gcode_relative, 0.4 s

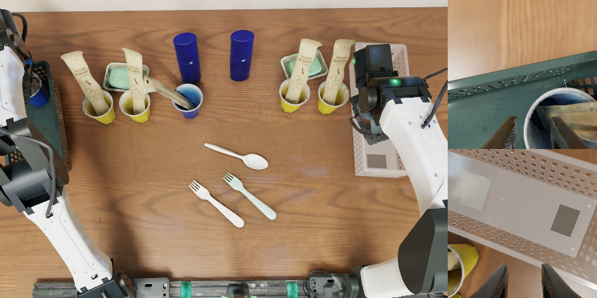R 345 -299 157, 20 -38 -90, -96 -28 -9, 25. L 457 519 115, 8 50 -86, 99 2 10, 26. Camera 41 30 900, 32 0 -95, -2 -100 0

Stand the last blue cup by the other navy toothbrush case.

T1 G91 G1 X0.0 Y0.0 Z0.0 A0.0 B0.0 C0.0 S26.4
T2 G91 G1 X-1.6 Y-0.6 Z-6.2 A-0.1 B0.2 C0.0 S26.4
